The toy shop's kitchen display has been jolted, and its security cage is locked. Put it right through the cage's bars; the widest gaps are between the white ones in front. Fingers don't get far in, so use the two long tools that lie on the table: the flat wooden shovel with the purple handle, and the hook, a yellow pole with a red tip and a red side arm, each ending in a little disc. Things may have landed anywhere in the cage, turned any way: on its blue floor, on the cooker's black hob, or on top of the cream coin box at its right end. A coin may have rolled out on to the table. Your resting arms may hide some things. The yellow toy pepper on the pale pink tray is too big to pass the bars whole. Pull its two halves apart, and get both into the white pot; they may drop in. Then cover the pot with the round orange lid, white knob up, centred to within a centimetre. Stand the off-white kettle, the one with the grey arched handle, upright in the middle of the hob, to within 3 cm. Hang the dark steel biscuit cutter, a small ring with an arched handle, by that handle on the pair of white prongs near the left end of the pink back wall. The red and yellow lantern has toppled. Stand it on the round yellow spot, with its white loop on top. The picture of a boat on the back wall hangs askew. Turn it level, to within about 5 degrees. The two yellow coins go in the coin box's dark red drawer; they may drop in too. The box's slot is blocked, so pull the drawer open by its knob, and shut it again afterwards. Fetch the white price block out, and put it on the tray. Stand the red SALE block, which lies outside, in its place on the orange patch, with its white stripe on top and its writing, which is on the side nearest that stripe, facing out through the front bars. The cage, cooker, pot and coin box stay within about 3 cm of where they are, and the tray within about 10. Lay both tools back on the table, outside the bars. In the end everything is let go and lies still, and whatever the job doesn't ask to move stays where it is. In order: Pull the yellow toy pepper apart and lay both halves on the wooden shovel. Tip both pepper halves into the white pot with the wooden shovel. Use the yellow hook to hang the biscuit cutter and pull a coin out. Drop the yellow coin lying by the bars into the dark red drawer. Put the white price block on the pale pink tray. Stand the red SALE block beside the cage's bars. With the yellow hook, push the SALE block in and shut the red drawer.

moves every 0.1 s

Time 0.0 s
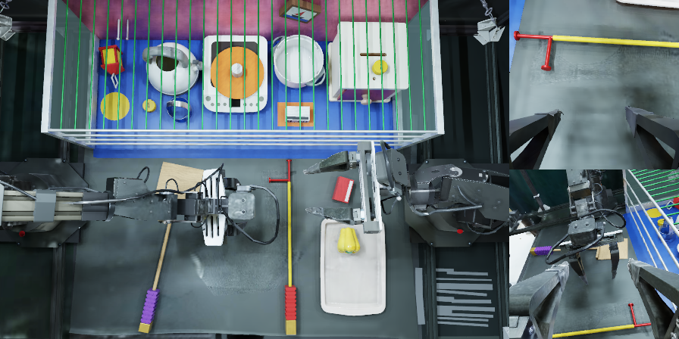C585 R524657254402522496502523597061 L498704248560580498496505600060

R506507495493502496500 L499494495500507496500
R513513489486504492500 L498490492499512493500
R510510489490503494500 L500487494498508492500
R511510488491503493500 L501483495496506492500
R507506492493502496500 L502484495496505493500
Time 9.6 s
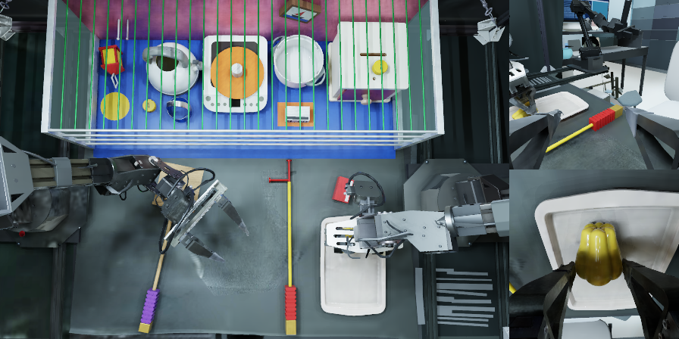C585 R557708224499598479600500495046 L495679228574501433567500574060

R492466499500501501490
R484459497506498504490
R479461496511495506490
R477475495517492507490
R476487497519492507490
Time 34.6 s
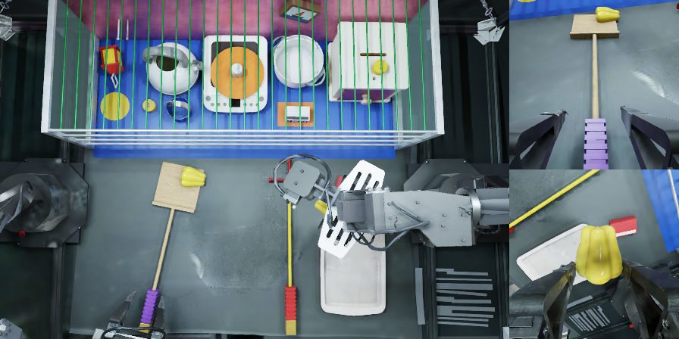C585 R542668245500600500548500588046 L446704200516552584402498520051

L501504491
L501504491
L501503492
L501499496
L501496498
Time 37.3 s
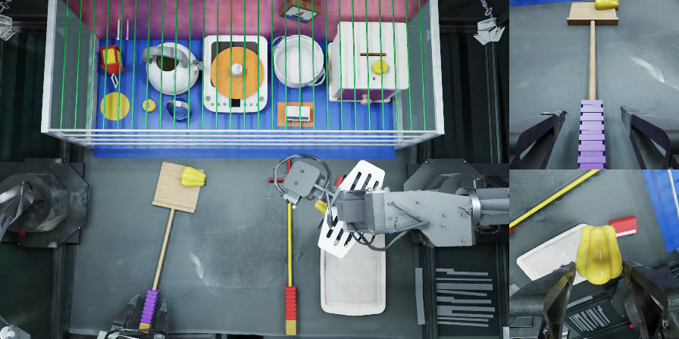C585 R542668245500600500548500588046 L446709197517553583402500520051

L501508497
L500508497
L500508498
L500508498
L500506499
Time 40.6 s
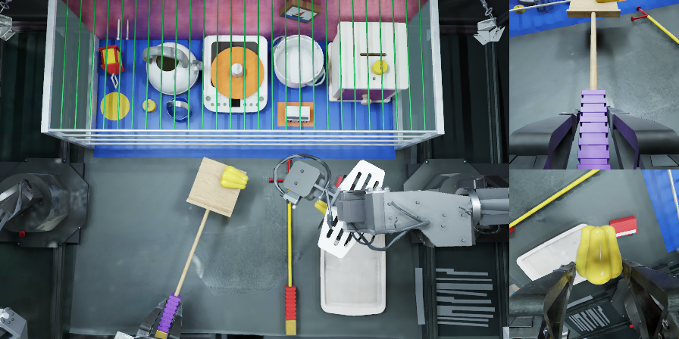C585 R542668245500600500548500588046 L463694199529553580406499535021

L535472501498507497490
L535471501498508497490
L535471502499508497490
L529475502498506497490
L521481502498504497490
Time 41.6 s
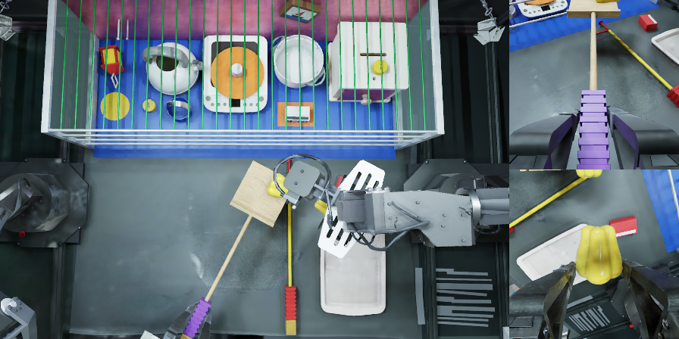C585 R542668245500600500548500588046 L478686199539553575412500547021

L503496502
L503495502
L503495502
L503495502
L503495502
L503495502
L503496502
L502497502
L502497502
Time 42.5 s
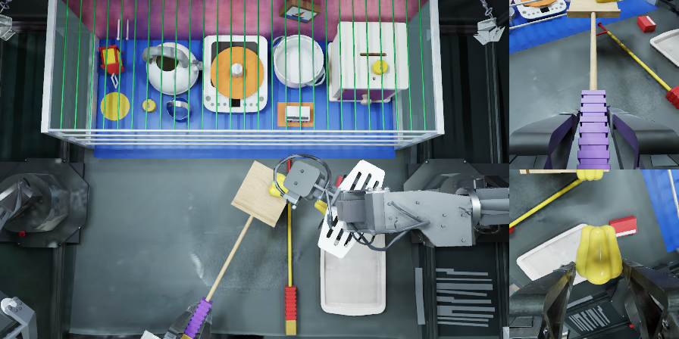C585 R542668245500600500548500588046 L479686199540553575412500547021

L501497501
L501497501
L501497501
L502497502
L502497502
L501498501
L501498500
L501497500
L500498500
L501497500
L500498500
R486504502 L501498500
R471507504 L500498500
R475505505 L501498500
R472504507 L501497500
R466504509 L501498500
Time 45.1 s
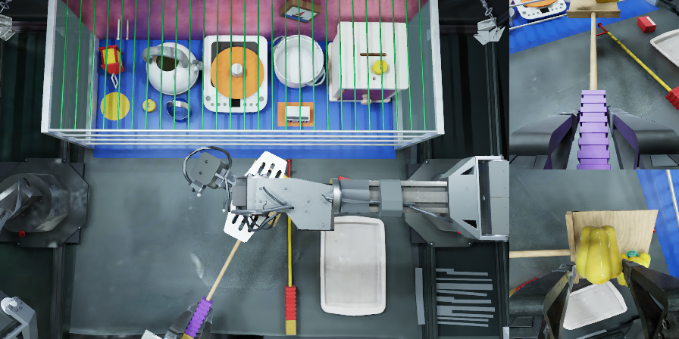C585 R505679250501600500547500588046 L479686199540553575412499547021

R498515505 L500498500
R501512505 L500498500
R502510505 L500498500
R502510505 L500498500
R503510505 L500498500
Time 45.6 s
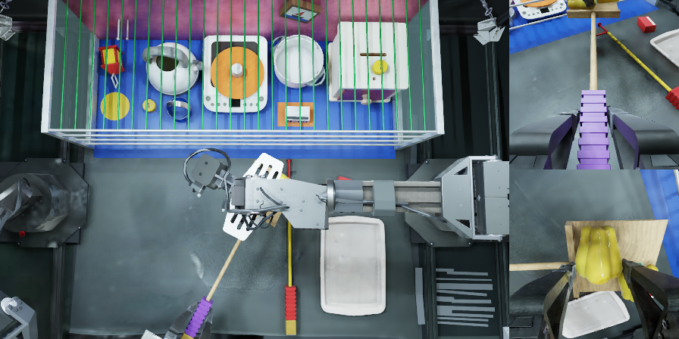C585 R505684250500600500547500588046 L479686199540553575412500547021

R503509505 L500498500
R502506505 L501498501
R502500505 L500498500
R502494505500502501490
R502494504
R502494505
R502495505
R502495504
R502495504
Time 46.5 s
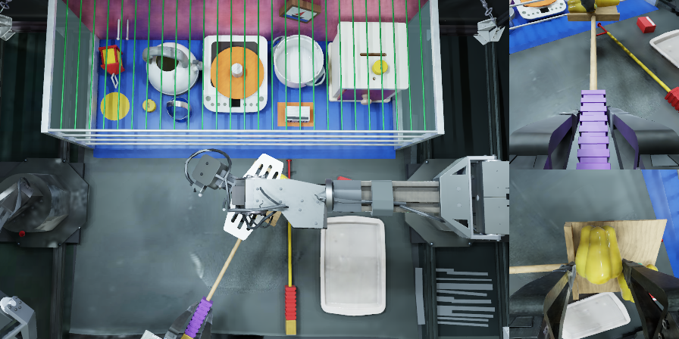C585 R505686251500600500547500588046 L479685199540553575412500547021

R502495505
R501495503
R500496501
R500497500
R500497500
R500497500
R500497500
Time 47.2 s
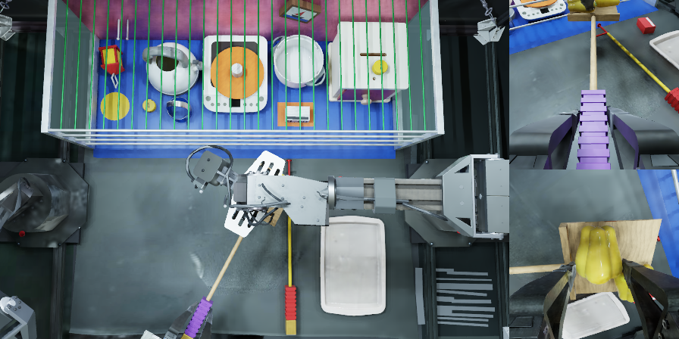C585 R505685252500600500548500588046 L479685199540553575412500547021

R500498500
hold
hold
R500499500500500500514
R500500500500500500510
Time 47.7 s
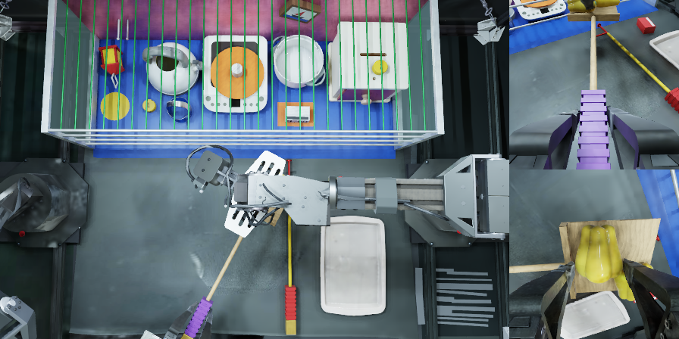C585 R505685252499600500548500588052 L479685199540553575412500547021

R500500500500500500507
hold
hold
hold
R500481499
R499462498500500502500
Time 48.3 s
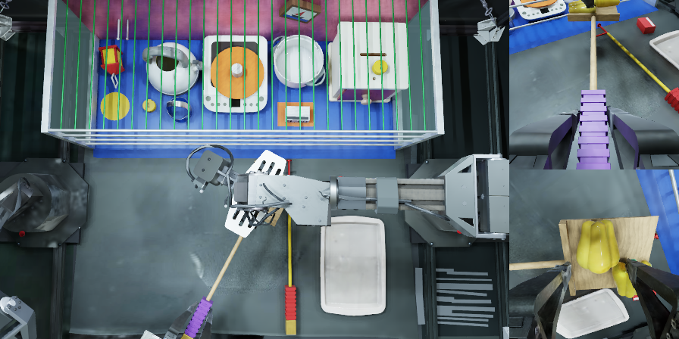C585 R506682252500600500548500588056 L479685199540553575412500547021

R511464490502503505500
R522478482504506507500
R531492476505507507500
R522499481504503504500
R522504482504504504500
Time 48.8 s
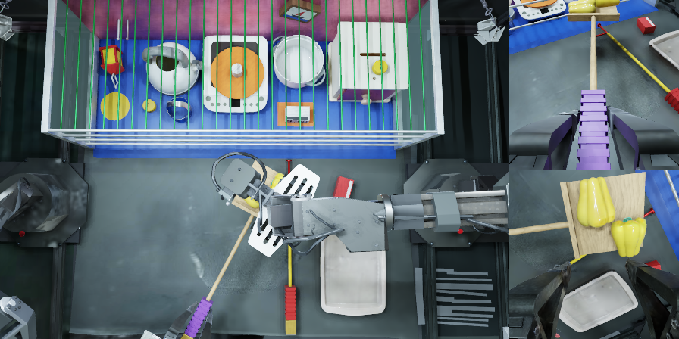C585 R515673246491599506557501582056 L479685199540553575412500547021

R527508482505508505500
R532509478506509506500
R524507481505504504500
R525508483505504504500
R527510484506507505500
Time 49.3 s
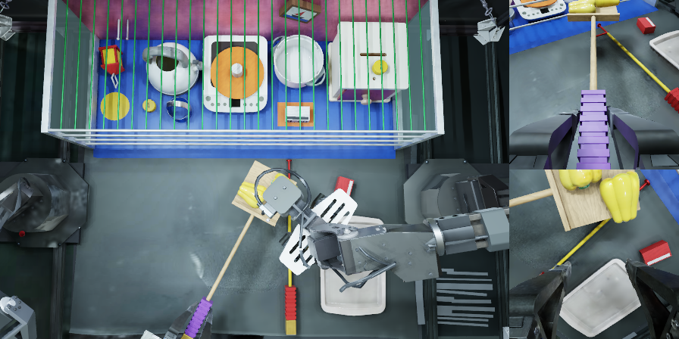C585 R527675239484598514569501573056 L479685199540553575412500547021

R527510483506507505500
R523509482505504504500
R514508490504502501500
R511507493504501501500
R511507493504502500500
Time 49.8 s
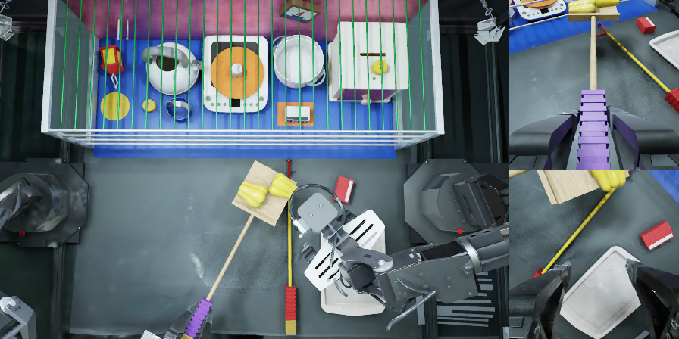C585 R535676234479596520574502567056 L479685199540553575412500547021

R512508492504502500500
R510508493503501500500
R509508494503500500500
R508507496503501499500
R508507495503501499500
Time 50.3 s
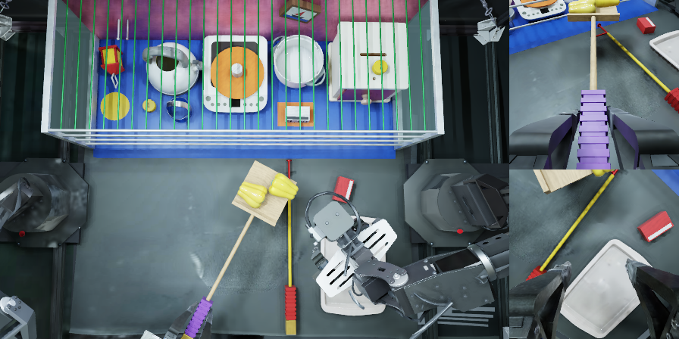C585 R539676232477595523577503564056 L479685199540553575412500547021

R506507497503500499500
R503508499503499498500
R500509501503500498500
R499508501502500498500
R500508500502499497500
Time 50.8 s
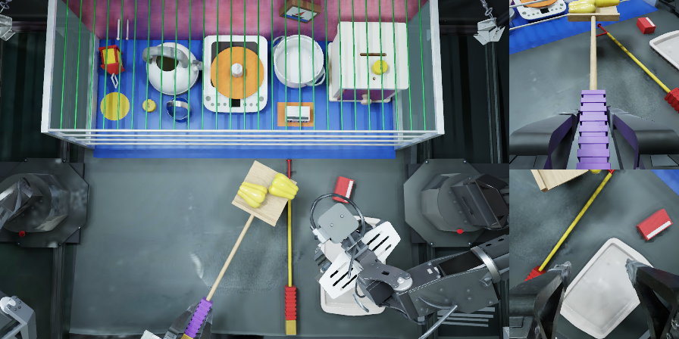C585 R540676231476594524578503563056 L479685199540553575412500547021

R500508500502499497500
R500508500502499497500
R500508499502499497500
R500508499502499497500
R500508500502499497500
R500508500502499497500
R500508500502499497500
R500508500502499497500
R500508500502499497500
R500507500
R500504500
hold
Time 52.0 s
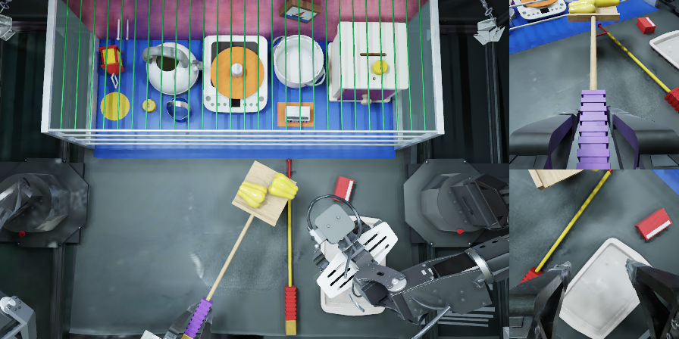C585 R540678231478594525578501563056 L479685199540553575412500547021

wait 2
R496507490506505502500 L504496513501498499490
R492513479512510503500 L506493524501497498490
R490514472515512505500 L509492535501496497490
R489512472515512506500 L511494541501495497490
R489511474515513507500 L510496543501496498490
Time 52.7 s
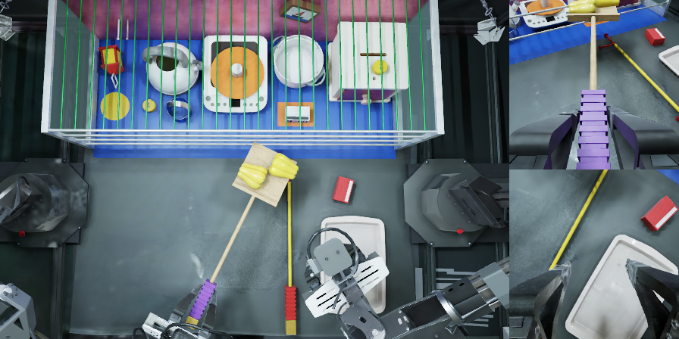C585 R537685223481587546587494548056 L481684210538551577410501544021

R490511475515514507500 L509498544501496499490
R490511475515514507500 L509497544500497499490
R490511475515514507500 L509498544500497500490
R490510475515515507500 L509498545500497500490
R491510475515515507500 L509498545501497499490
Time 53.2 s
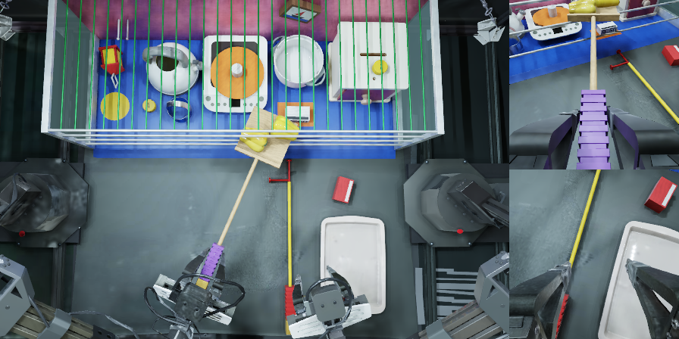C585 R533692213487572568596493525056 L485684228534551579408501539021

R492510475515515507500 L509497544501497500490
R492509475515515507500 L509498544500497500490
R495504483510510505500 L506498530
R494508482508508505500 L509497530500498500490
R490515479508509506500 L512496532500497500490
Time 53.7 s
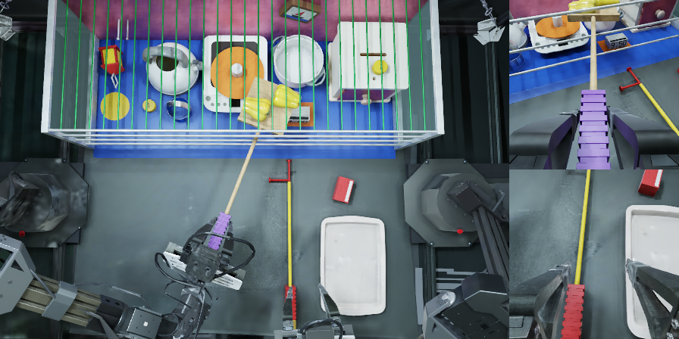C585 R530699204496557582600497507056 L489683242531551580407502535021

R492514480507508505500 L512495531500497499490
R493514483503504503500 L513498535501496500490
R492515486 L515501536501496501490
R493513488 L514502531501496501490
R496503493 L515502531500496501490
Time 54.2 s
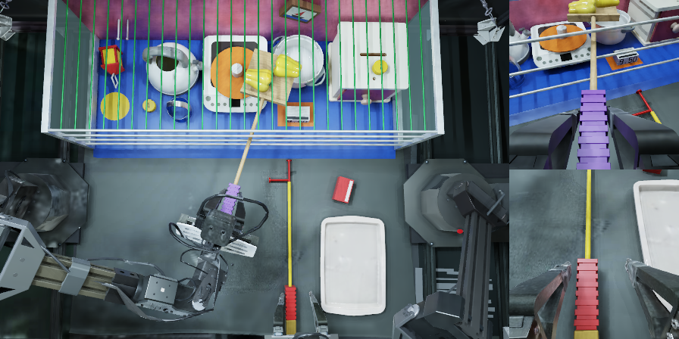C585 R527708199499552585600497502056 L493683257526551582404501529021

R497494497499501503500 L514502528500497501490
R498490498498501503500 L514501527500497501490
R498489499498501502500 L511502523
R498489499498501502500 L510502518
R498490499498501502500 L510502515501499500490
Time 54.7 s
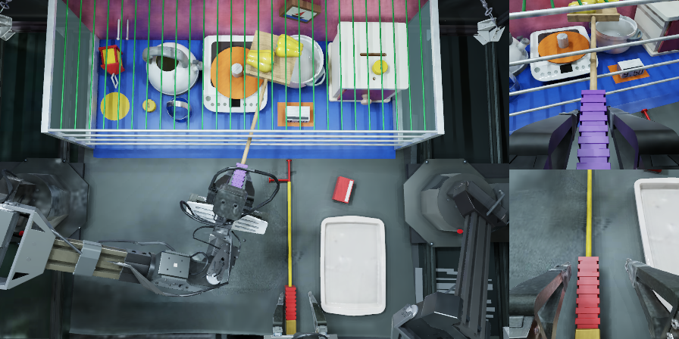C585 R527708199499552585600498502056 L496683266522552583403501526021

R498489499498501503500 L509502513
R498490499499501502500 L508502512500499500490
R498490499 L507502511500499501490
R497489499498501503500 L507502510
R498490499498501503500 L506503509501499501490
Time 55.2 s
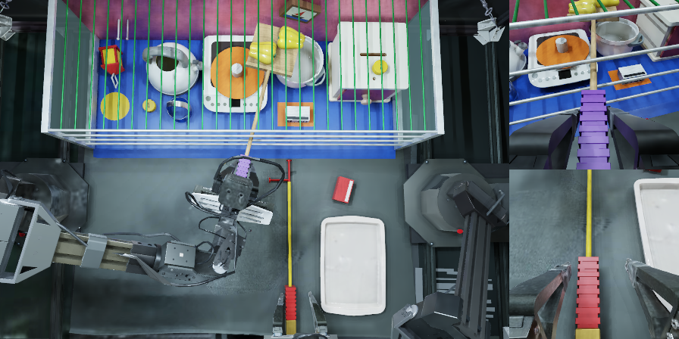C585 R527708199500552585600498502056 L498683270521552583403501524021

R498490499 L505504505
R498490500 L503506501
R498490500 L503504501
R498490500 L503503501
R498490500 L503502501
R499490499 L503502501
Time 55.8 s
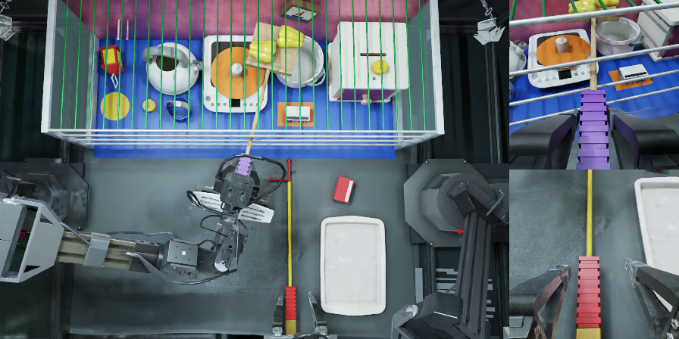C585 R527708199499552585600498502056 L498683271521552583403500524021

R499490499 L503502501
R499491499 L502502501
R499492500 L502501501
R500495500 L502501500
R500496500 L502501501
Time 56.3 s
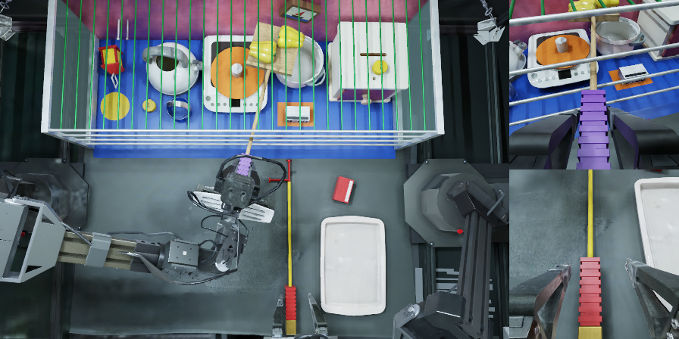C585 R526707199499553585600500502056 L499684271520551583403500524021

R500496500 L502501501
R500496500 L502501501
R499496500 L502501500
R500496500 L502501500
R500497500
R500497501
R500497501
R500498501
hold
hold
R500498500
R500498500
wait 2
R498508498 L502499501501500505490
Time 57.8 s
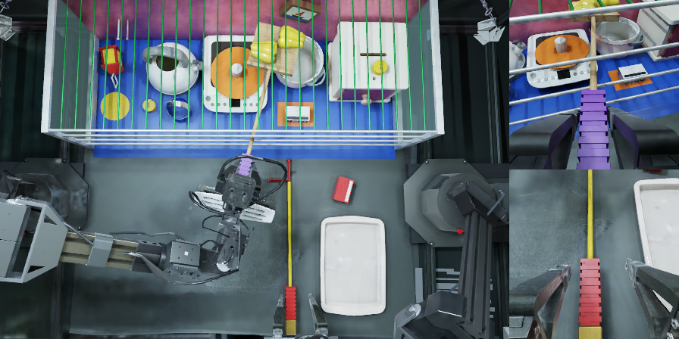C585 R526706199499553585600500501056 L499684271520551584403499524021

R496515497500501500500 L502498501502500510490
R496517497 L501499500501500509490
R498518499 L500501501502499510490
R498519499 L501502501502499512490
R499520500 L501502501503500514490
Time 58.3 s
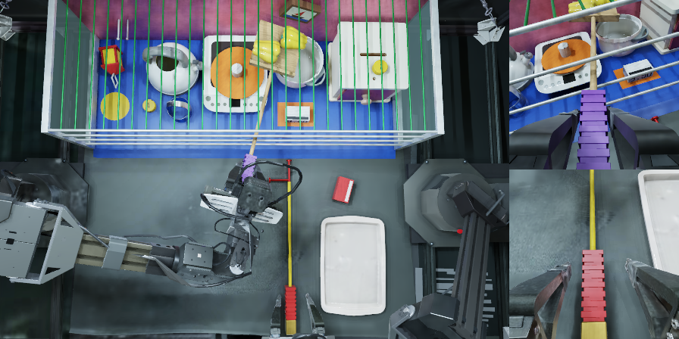C585 R526710198499554584600501501056 L500684271512550586405483524021

R499518500 L501501501503500514490
R499515501 L499502501502499510490
R500509501 L500501500502499510490
R500505501 L500501500502500512490
R501505501 L500501500503500514490
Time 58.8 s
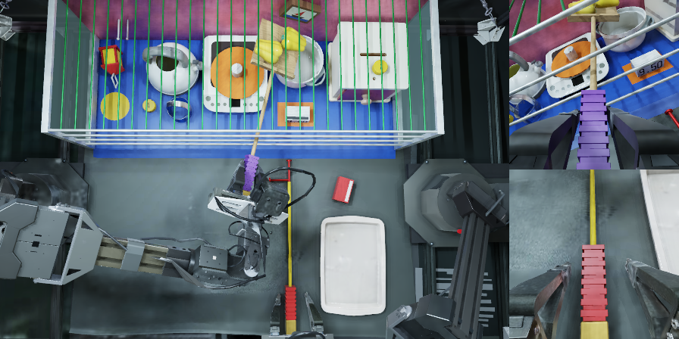C585 R525713197499554584600501501056 L501684271504547588410464523021

R500505501 L500501500503499514490
R500505501 L501501500503499514490
R500505501 L501501500503500514490
R500504501 L501501499503500514490
R500505501 L501500500503500514490
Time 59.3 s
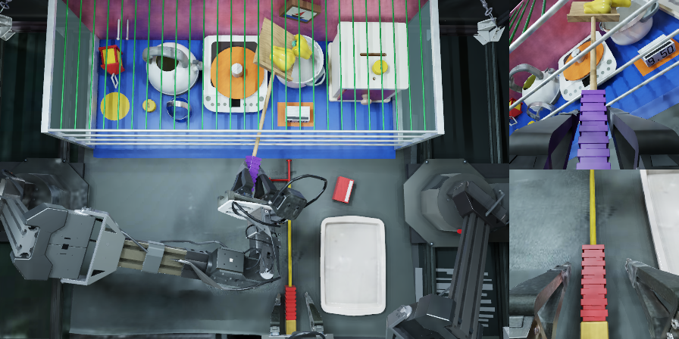C585 R525713197499554584600501501056 L501685270493542590421443521021

R501505501 L500501501502500509490
R501505501 L499501502501500504490
R500505502 L499500501
R500505501 L499499501
R500504501 L499499501
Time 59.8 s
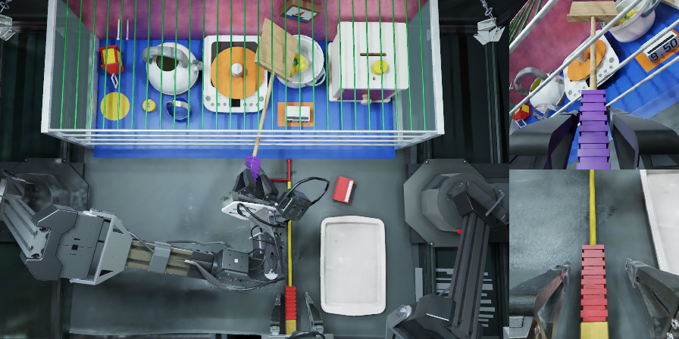C585 R526713198499554584600500501056 L501686270491541591424438520021

R500504501 L499498501
R500504500 L499498501
R500504500 L499499501
R501504501 L499498501
R500503500 L499498501
R500504500 L499498501
R500503500
R501504501
R500504500
R500503500
R500503500
R500503500
R500503500
R501504501
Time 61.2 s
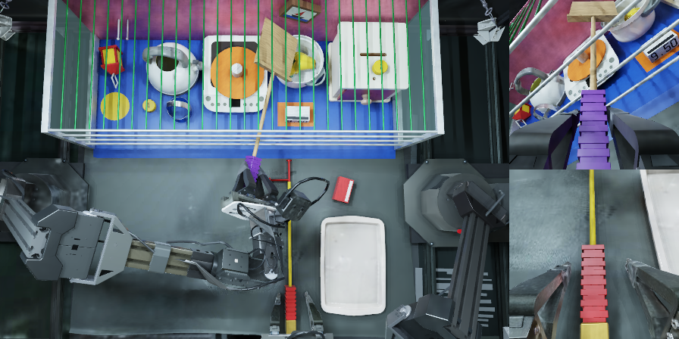C585 R526713198499554584600500501056 L501686270491541591424438520021

R500503500
R500502500
hold
hold
hold
L500498501
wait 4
R500500499500499500460
R500501500500500500460
